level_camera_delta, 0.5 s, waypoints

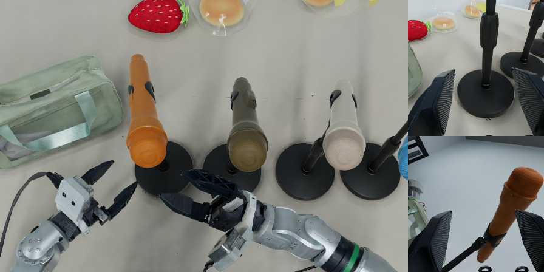R -36 650 194, -86 -47 21, 51 -83 23, 61. L -141 786 254, 67 13 73, 74 -4 -68, 53. Camera 903, 0 92 38, 100 0 0

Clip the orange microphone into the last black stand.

R500500500 L492491498503500499501
